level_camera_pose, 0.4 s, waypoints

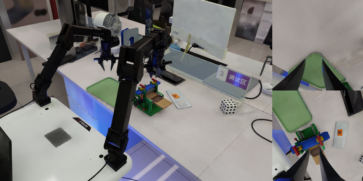R 88 560 974, -9 96 26, 95 1 31, 24. L -187 691 1292, 0 100 -1, 99 0 10, 40. Camera 754, 0 55 83, 100 0 0
R522640493491596526595501531024 L453673573500600499599500510040

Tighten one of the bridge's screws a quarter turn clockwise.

R527642498472591531574500567024 L453673573500600499599500510041
